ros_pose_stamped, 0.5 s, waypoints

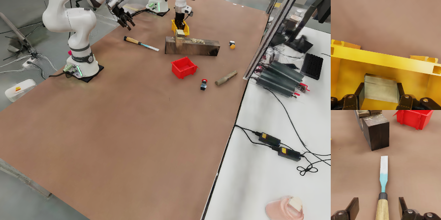R 65 -79 134, 71 8 -70, 11 -99 1, 62. L 315 272 15, 6 7 -100, 81 -59 1, 49. Camera 848 -1162 870, -23 56 -80, 89 45 6
right_pose: {position: {x: 0.0648, y: -0.0792, z: 0.1344}, orientation: {x: -0.919, y: -0.053, z: -0.390, w: 0.019}}
right_gripper: {position: 0.0618}
left_pose: {position: {x: 0.3146, y: 0.2720, z: 0.0151}, orientation: {x: -0.890, y: -0.454, z: -0.040, w: 0.017}}
left_gripper: {position: 0.0490}

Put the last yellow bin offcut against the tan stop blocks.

right_pose: {position: {x: 0.0647, y: -0.0791, z: 0.1342}, orientation: {x: -0.919, y: -0.053, z: -0.390, w: 0.018}}
right_gripper: {position: 0.0621}
left_pose: {position: {x: 0.3149, y: 0.2716, z: 0.0503}, orientation: {x: -0.893, y: -0.448, z: -0.038, w: 0.019}}
left_gripper: {position: 0.0088}
